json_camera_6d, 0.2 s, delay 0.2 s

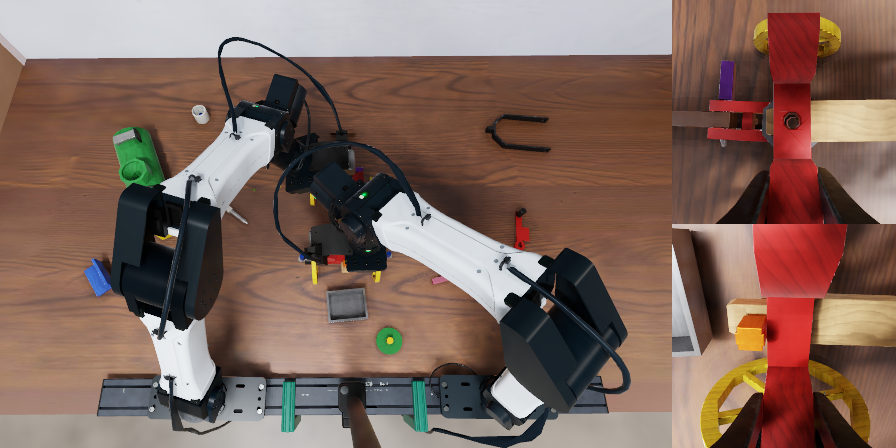R 48 52 728, 0 30 95, -3 -95 30, 20. L -20 -89 772, 49 24 84, 2 96 -29, 20. Camera 794, 0 -34 -94
{"right": {"position": [0.048, 0.052, 0.728], "rotation": [-0.999, 0.029, -0.012, -0.032, -0.953, 0.303], "gripper": 0.020}, "left": {"position": [-0.020, -0.089, 0.772], "rotation": [0.873, -0.158, -0.462, 0.022, 0.958, -0.286], "gripper": 0.020}}

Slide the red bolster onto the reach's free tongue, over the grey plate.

{"right": {"position": [0.047, 0.051, 0.728], "rotation": [-1.000, 0.028, -0.011, -0.031, -0.943, 0.332], "gripper": 0.004}, "left": {"position": [-0.021, -0.089, 0.777], "rotation": [0.869, -0.172, -0.465, 0.023, 0.951, -0.308], "gripper": 0.004}}
